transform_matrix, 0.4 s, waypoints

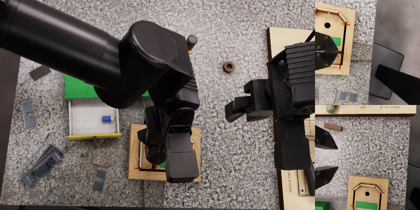R 395 -184 127, 0 0 -100, -34 94 0, 33. L 269 -54 55, -31 -12 -94, -36 93 0, 1. Camera 142 55 866, 28 -9 -96, 30 -94 18
right matrix: -0.940 -0.342 -0.001 0.395 -0.342 0.940 -0.002 -0.184 0.001 -0.002 -1.000 0.127; gripper: 0.033
left matrix: -0.878 -0.365 -0.309 0.269 -0.344 0.931 -0.121 -0.054 0.332 0.000 -0.943 0.055; gripper: 0.001

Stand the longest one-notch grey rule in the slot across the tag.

right gripper: 0.034
left matrix: -0.907 -0.273 -0.319 0.269 -0.258 0.962 -0.091 -0.055 0.332 0.000 -0.943 0.055; gripper: 0.000
